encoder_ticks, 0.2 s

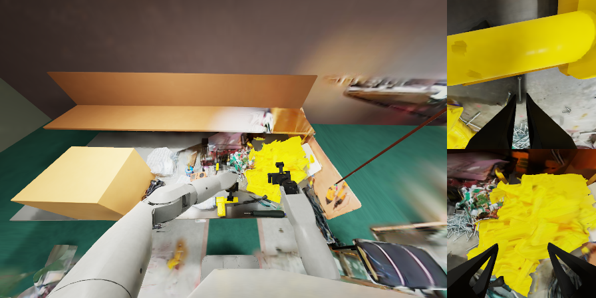R joints 7 -10 0 97 -1 -40 0, 588 -293 202, 77 -7 -63, 3 -99 14, 89. L joints 48 14 -93 -52 -61 -38 44, 549 2 16, 1 -1 -100, 12 99 -1, 17. Torso joints -65. Base. Camera 159 59 943, 66 0 -75, 0 -100 0
2123,1937,2049,3155,2035,1591,2053,89,2596,2206,988,1453,1357,1618,2549,17,-65,0,0,2048

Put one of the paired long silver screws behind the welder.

2123,1937,2049,3155,2035,1591,2053,89,2585,2206,1010,1453,1337,1614,2550,18,-65,0,0,2048
